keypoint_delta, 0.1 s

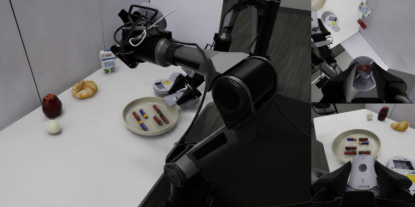R 74 594 827, -75 56 -34, -42 -1 91, 60. L -33 275 725, 5 20 98, -75 -64 17, 42. Camera 651, 0 60 80, 100 1 0

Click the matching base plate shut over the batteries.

R500481501496500512508501484 L500500500516514496484486504
